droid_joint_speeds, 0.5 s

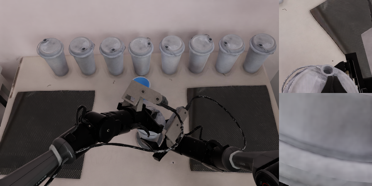R joints 25 104 -33 -40 -47 17, 318 -29 74, 51 77 -37, 83 -56 -3, 69. L joints -40 93 -68 -25 25 12, 326 -35 177, 42 -57 -71, -62 -75 24, 0. Camera -2 -14 848, 52 2 -86, -1 -100 -3

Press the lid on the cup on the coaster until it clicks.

[0.01, 0.00, 0.02, 0.03, 0.00, -0.04, 0.31, 0.00, 0.00, 0.03, -0.06, -0.03, 0.06, 1.00]
